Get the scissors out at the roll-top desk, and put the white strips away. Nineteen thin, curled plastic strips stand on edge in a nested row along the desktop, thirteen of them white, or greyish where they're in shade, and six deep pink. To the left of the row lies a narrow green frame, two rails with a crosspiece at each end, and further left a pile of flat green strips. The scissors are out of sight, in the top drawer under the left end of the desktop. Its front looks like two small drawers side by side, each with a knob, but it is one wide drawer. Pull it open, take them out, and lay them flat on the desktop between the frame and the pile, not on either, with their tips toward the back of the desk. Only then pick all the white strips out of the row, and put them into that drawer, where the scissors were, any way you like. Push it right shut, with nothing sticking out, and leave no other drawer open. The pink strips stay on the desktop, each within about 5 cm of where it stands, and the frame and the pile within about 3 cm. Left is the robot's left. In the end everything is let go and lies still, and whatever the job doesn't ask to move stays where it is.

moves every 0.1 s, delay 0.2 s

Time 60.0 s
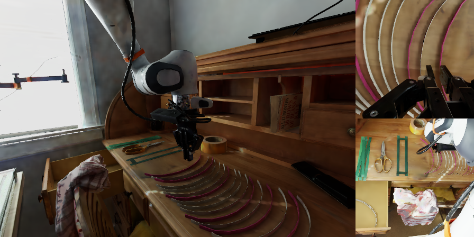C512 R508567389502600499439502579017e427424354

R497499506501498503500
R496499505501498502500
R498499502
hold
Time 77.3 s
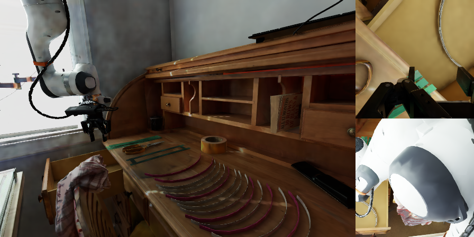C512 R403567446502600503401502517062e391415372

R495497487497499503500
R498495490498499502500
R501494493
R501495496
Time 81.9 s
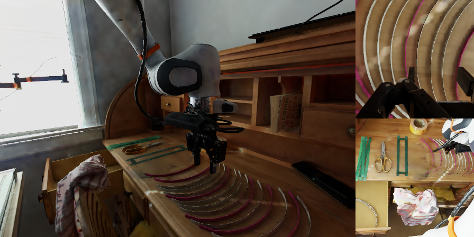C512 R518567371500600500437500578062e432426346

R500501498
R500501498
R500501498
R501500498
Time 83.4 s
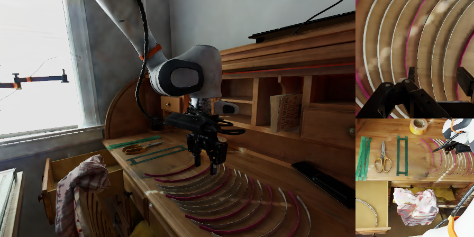C512 R518569371499600500437499578062e434428346

R504525502
R506517502
R506511502500501497500
R506506502500501497500
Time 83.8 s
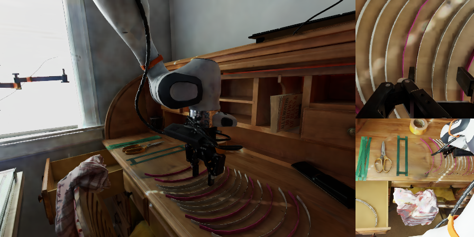C512 R516577370497600500438498578062e436431347

R505504502500501497500
R505503502
R505503502
R504503502
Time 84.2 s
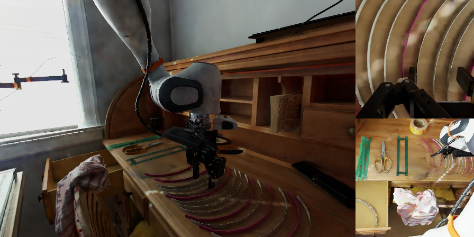C512 R517579370498600500438498578062e438433347

R504504502
R503502502500501498485
R502500501500501499485
R501499501500501499473
R501498501499501499483
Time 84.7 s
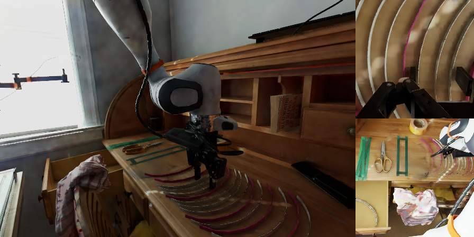C512 R518580371499600500438499578054e438433347

R501498501499501500471
R500498501499501500477
R500498501499501500480
R500499501499500500490
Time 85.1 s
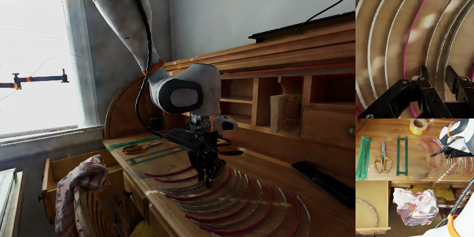C512 R518580371500600501438499578026e438433347

R500499500499500500484
R500499499499500500489
R500499499499500500490
R500499499500500500495
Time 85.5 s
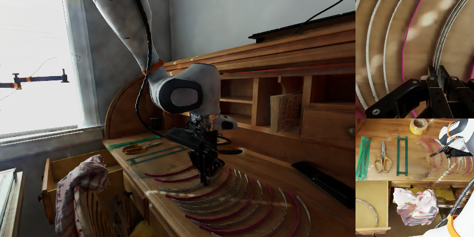C512 R518579372500600500439500579006e438433347

R500499499500499500495
R500500499500499500495
R500490499
R500480499
R499463500
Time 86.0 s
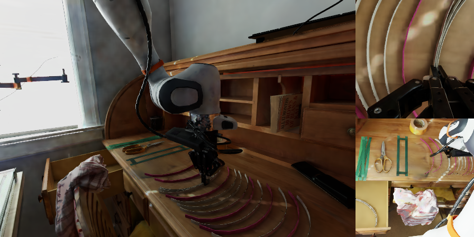C512 R518579371500600500438500579006e437433348

R497449499
R490441503
R483438507
R471444515
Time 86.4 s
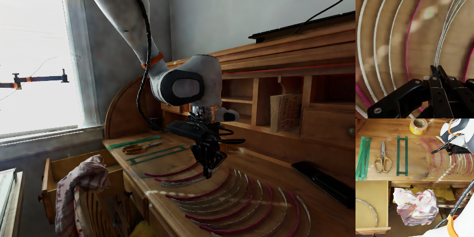C512 R520572372501600500438501579005e435430347

R460452522
R463468518
R470482510
R479492501
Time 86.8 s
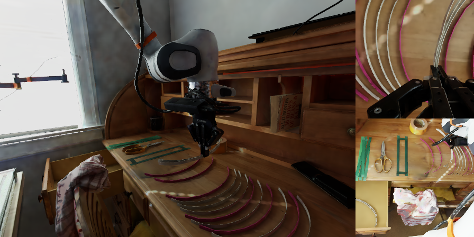C512 R518557377502600500438501579005e427422346

R485497496
R488498495
R489497496
R491496496
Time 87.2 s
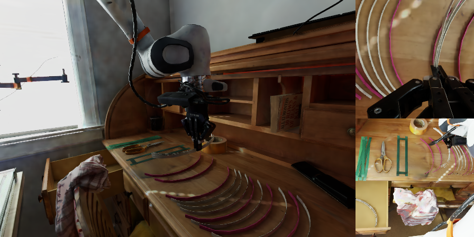C512 R514554379501600500438501578005e424419347

R494495498
R496496499
R498498501
hold
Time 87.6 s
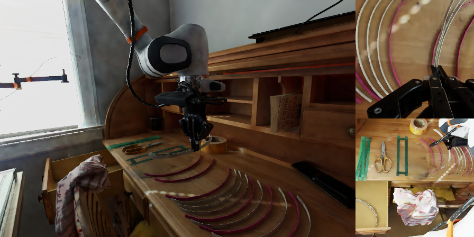C512 R512554378500600500438500579005e423418346

hold
R501502501
R501502500
R502501500
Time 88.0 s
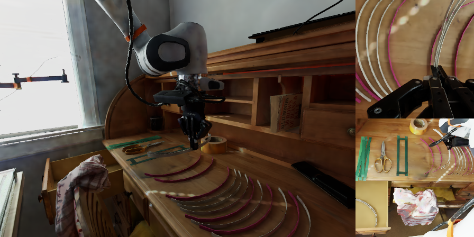C512 R511553378500600500438500578005e422417346

R502501500
R502501500
R502501501
R502501501
R502501501
R502501501
R502501501
R502501501
R502501501
R502501501
R496502510500499500495e500501504
R478503536500494501495e494499510
R450505573500486501495e485495520
R414506608500479501495e472491530
R424505587500483500495e474491525
R397503593500479499495e463486526
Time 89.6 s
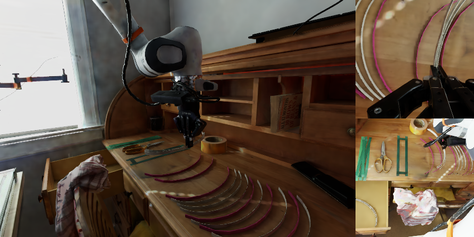C512 R502554394498600500430499571005e420417349

R373500590501474497495e453482522
R399497562501479497495e460483513
R373496562502476497495e451481511
R358496550502472497495e446480507
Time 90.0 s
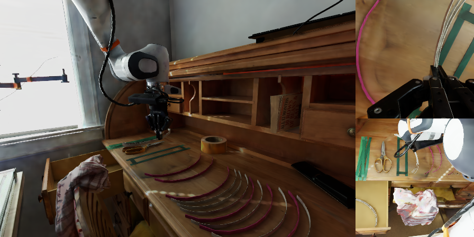C512 R473557421496600499417497555005e413416358

R392496530502479497495e457483502
R380496522502477497495e454483499
R386496509502478496495e455483494
R393497501503478496495e458484492
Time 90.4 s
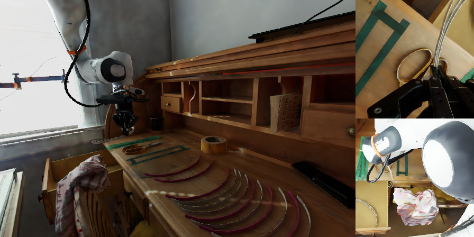C512 R434558439496600498405497532005e401413363

R416496495503484497495e465486490
R452495491503491497495e477489488
R484494490503496498495
R502494492503499498495
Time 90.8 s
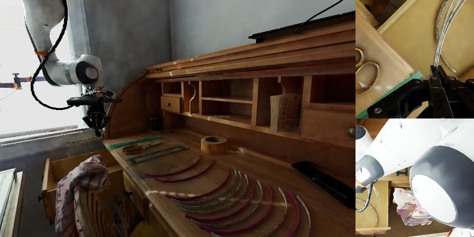C512 R403559443498600497401498511005e392411364

R506495493503500498495
R504496494503500499495
R503496494503500499495
R502496494
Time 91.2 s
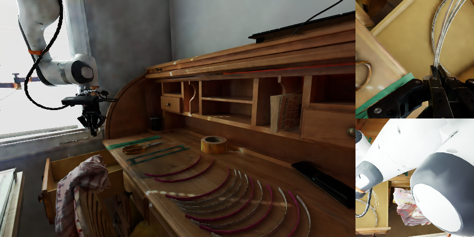C512 R400558442499600498400499510005e390410363

R502497495
R501497497
hold
hold
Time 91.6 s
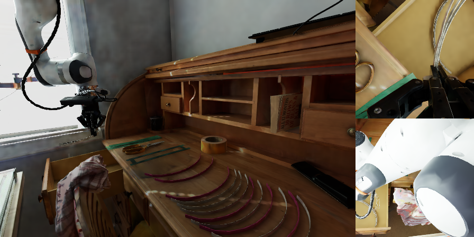C512 R401558441500600500401500510005e389409362

hold
R499502501
R499502501
R498502501
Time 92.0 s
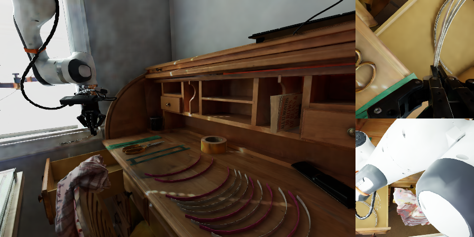C512 R401557440500600500400500509005e389408361

R498502502
R498502502
R498502502
R498502502
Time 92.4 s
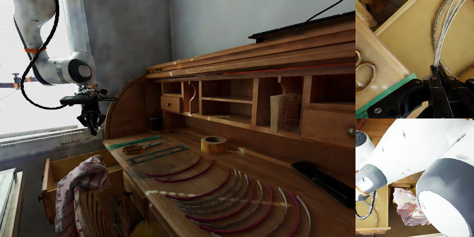C512 R401557440500600500400500510005e389408361

R498502502
R499502501
R499502501
R500501501
R500501502
R501500502
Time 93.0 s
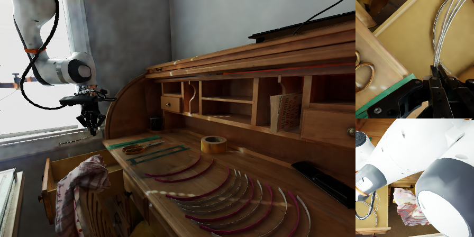C512 R401557440500600500400500510005e389408361

R501500502
R501500502
R494513500500499500495
R488527499500497500495
R482539496500496500495
R484536495
R488540495499498499495
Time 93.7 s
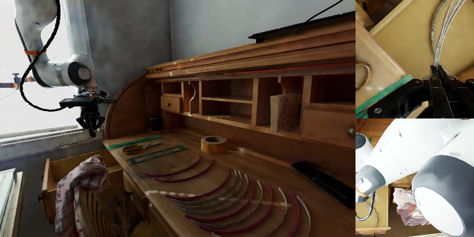C512 R399560441499600500400499508005e390410364

R492542495500498499495
R495546497500498498495
R496537499
R497540501
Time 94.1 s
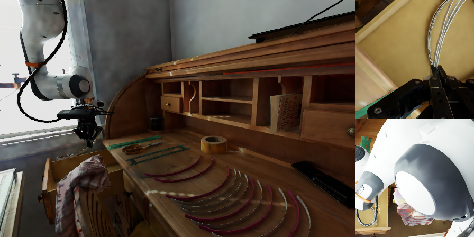C512 R395572439499600500400499504005e392415372

R499541504500499499495
R500546504
R500538504
R499541503
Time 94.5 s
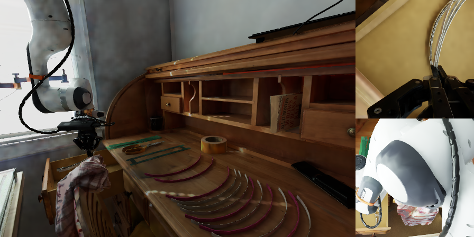C512 R395584438500600500400500502005e393422381

R499543504
R499547504
R498539504
R497542504
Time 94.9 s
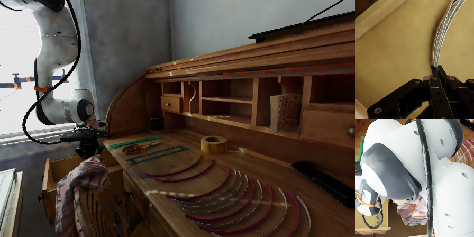C512 R395595438500600499400500502005e394431390

R497543504
R498547505
R498539504
R497529504
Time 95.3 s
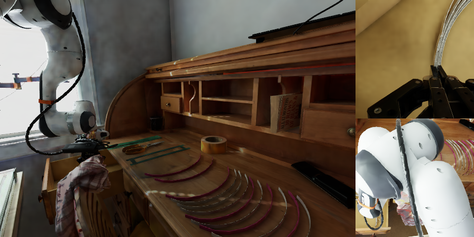C512 R395607438500600499400500502005e393441397

R497519505
R497509505
R497504505
R497501503
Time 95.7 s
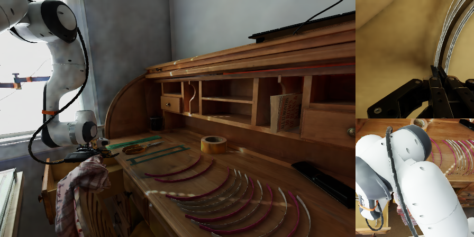C512 R395617438500600499400500501005e393450401

R497500502
R496499501501501501518
R496499501501501501518
R496498501501501501517
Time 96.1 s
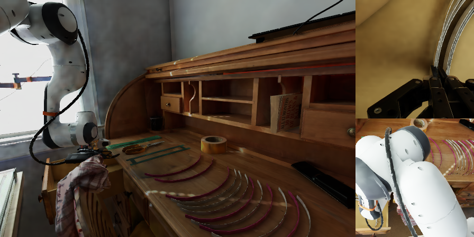C512 R395618438500600499400500501006e393451402

R497498501500501501508
R498477500500503500500
R499456500500504500500
R499435499500505500537
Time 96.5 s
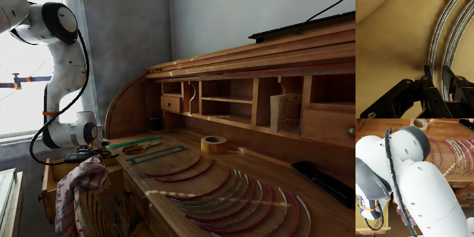C512 R395617439500600500400500502023e393450401

R498419495499505501537
R498410489497506501535
R499429485497504501526
R499429482497505500517
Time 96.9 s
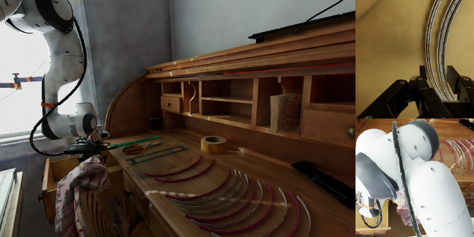C512 R395605443500600503400500506039e393441397

R501430481496505501508
R502425483496506501500
R517424489496505501500
R531426492497504500500
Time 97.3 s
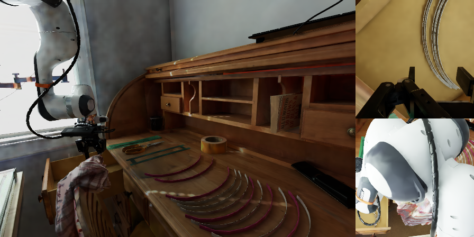C512 R395587444500600503401500512061e394426385

R527447489497502500500
R516468486
R502485484497499502500
R494495484497498502500
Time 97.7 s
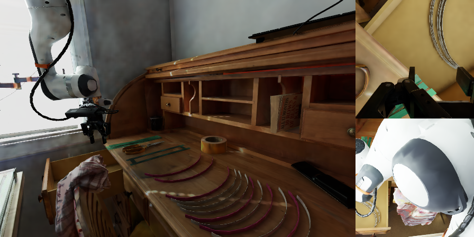C512 R404569446502600503402501517061e394416372

R492497485497498502500
R494496487497498502500
R497494489497499501500
R500493493
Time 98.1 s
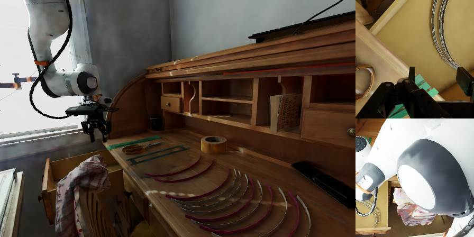C512 R404568444501600502401500517061e394414370

R501494496
R501497498
hold
hold
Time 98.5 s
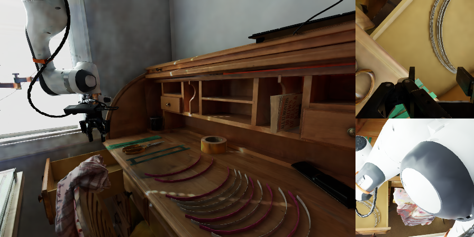C512 R403566442500600500401500516061e393413369

R500502501
R500502502
R500502502
R500502502
R500502502
R500502502
R500502502
R500502502
R500502502
R500502502
R500502502
R500502502
R500501502
R500501503
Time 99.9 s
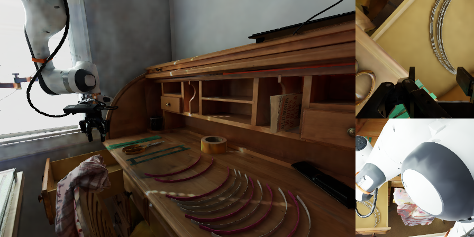C512 R403566441500600499401500516061e393413368

R500500503
hold
hold
R507500500501501500500e503501500
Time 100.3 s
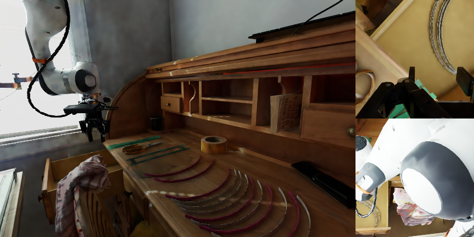C512 R403566442500600499401500516061e393413369

R529500500501504500500e510503499
R562501499500509500500e522506499
R602502493500514501500e535511497
R637503480500518501500e548515494
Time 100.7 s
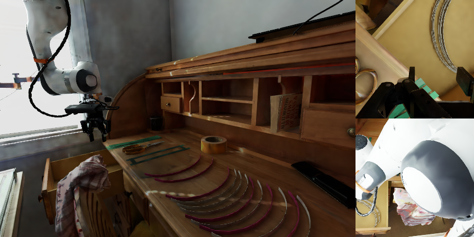C512 R406566442500600500402500519061e395414368

R608504481499514501500e539513495
R622506466499516502500e545517491
R633506447499518502500e550520485
R602504457499513502500e538516488
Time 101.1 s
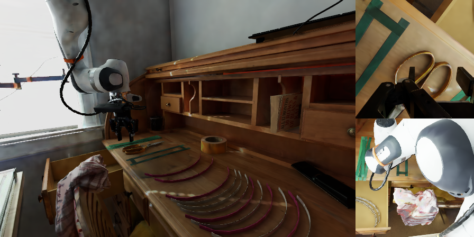C512 R445566436501600501407501538061e407417365

R622504432500516502500e545519478
R629504407500519502500e549521470
R597503426500514502500e537517476
R604503403500515501500e540520468
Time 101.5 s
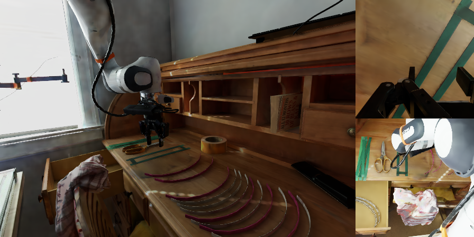C512 R478567420501600500415500553061e418421361

R598503388500516501500e539521463
R570502416500512501500e528517472
R568502403501512501500e528518467
R558502404501511502500e525517467
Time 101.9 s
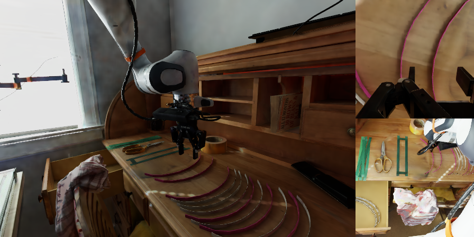C512 R510567389501600500426501568061e429426351

R550500408501510502500e521516468
R537500427501507501500e516513474
R522500460501504501500e510509485
R509500488
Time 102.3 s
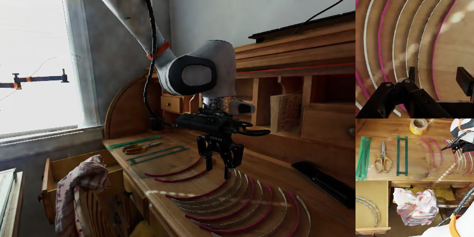C512 R528568359501600499436501577061e436430342

R502499504
R500498508
R500498505
R500498503
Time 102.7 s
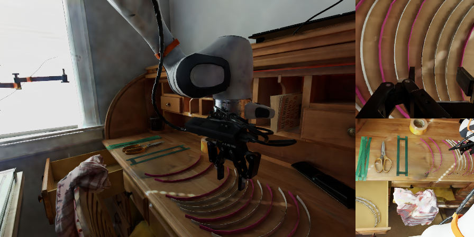C512 R532568352501600500438501579061e439432338

R500498501
hold
hold
hold
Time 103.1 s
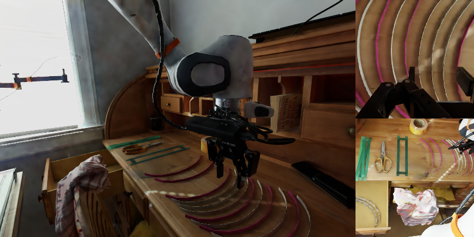C512 R532568353500600500438500579061e439432338

hold
R499509499
R499518499
R499526500
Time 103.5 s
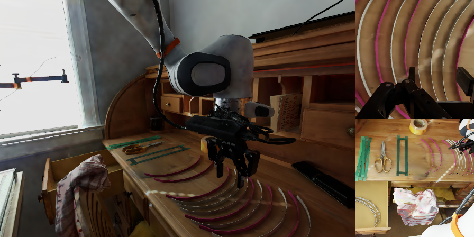C512 R532568353500600500438500578061e439432338

R501531500
R504528500
R506524501
R507516501500501497500
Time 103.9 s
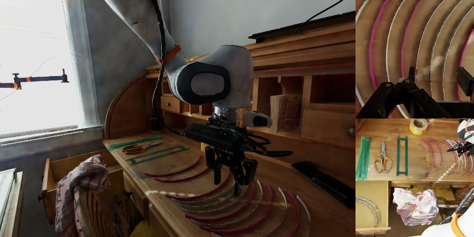C512 R530574353497600500438498578061e441434339

R507510501500501497500
R507505501500501497500
R506503501500501497500
R506502501500501497500
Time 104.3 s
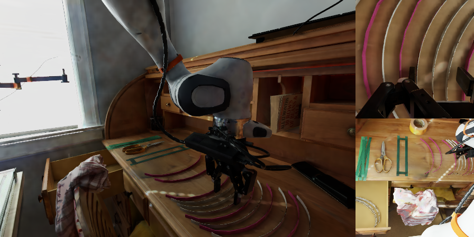C512 R530579353497600500438498578061e443438339

R505502501500501497500
R505503501500501497500
R505503500500501497500
R504501500500500497485
R502500500500500498485
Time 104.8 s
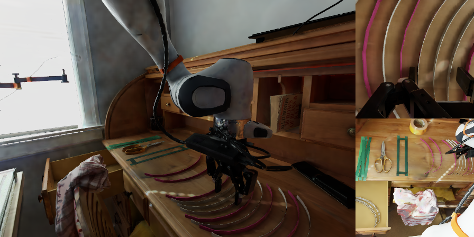C512 R530579353498600500438498578061e443438339

R501499500500500499472
R500498500499500499482
R500498500499501499465
R500498499499501500472
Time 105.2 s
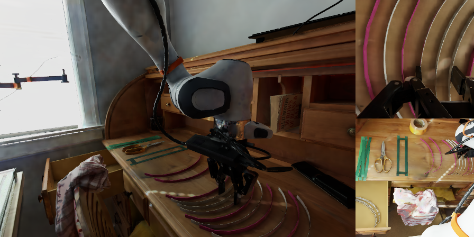C512 R531580353499600501438499578042e443439339

R499499499500501500471
R498499500500501500480
R498499500500501500490
R498499500500501500495
